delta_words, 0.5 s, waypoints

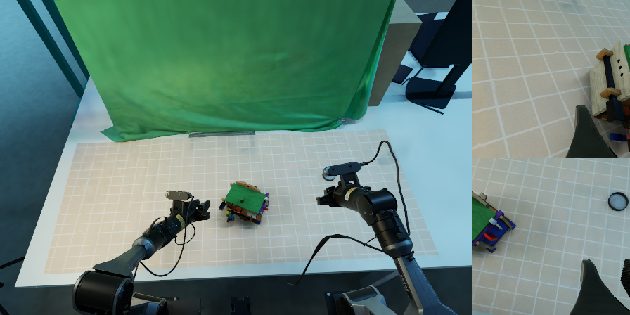R 263 759 387, -13 82 56, 97 0 22, 26. L -135 912 426, 45 55 70, 89 -35 -30, 37. Camera 1027, -2 83 56, 100 2 0

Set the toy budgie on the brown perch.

R right 0 tipaway 0 L left 98 up 69 away 37 tipaway 3 ccw 18 tipleft 18 open 1
